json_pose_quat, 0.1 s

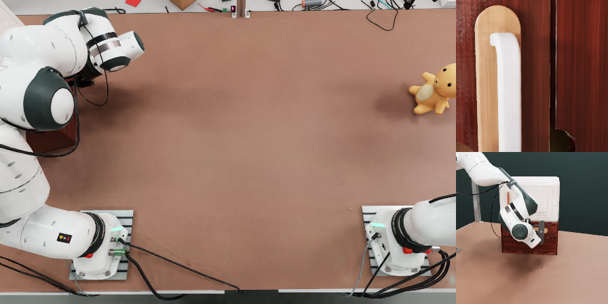R 526 158 164, -23 91 -34, 8 -33 -94, 42. Camera -33 -472 1029, 31 2 -95, 0 -100 -2
{"arm": {"position": [0.526, 0.158, 0.164], "rotation": [0.570, -0.813, -0.101, 0.071], "gripper": 0.042}}

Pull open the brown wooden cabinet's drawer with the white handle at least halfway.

{"arm": {"position": [0.525, 0.164, 0.162], "rotation": [0.570, -0.813, -0.098, 0.069], "gripper": 0.033}}
